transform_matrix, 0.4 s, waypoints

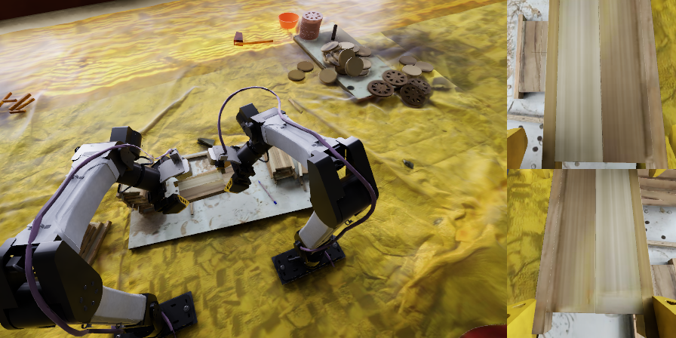R 264 -66 157, 0 74 -67, 100 0 0, 72. L 271 58 165, -2 -57 -82, -100 3 0, 93. Camera -114 -28 740, 53 -18 -83, -36 -93 -3
right matrix: 0.004 1.000 0.001 0.264 0.674 -0.003 0.738 -0.066 0.738 -0.002 -0.674 0.157; gripper: 0.072
left matrix: -0.024 -1.000 -0.019 0.271 -0.819 0.030 -0.572 0.058 0.573 0.002 -0.820 0.165; gripper: 0.093

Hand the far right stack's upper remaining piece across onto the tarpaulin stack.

right matrix: 0.003 1.000 0.001 0.264 0.674 -0.003 0.738 -0.066 0.738 -0.002 -0.674 0.157; gripper: 0.031
left matrix: -0.038 -0.999 -0.011 0.273 -0.821 0.038 -0.570 0.055 0.570 -0.013 -0.821 0.159; gripper: 0.094
